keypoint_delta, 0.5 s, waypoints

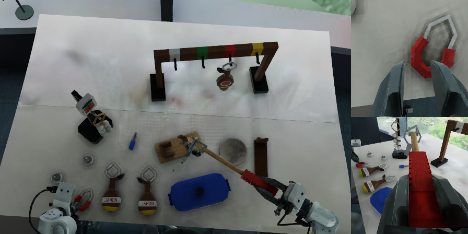R 229 850 148, -82 16 54, 55 -1 84, 22. L -330 1101 123, 9 91 41, 98 0 -21, 27. Camera 1132, 1 93 37, 100 -1 0

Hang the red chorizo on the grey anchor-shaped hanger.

R500500500512500518488500482 L502521508495500501504499500
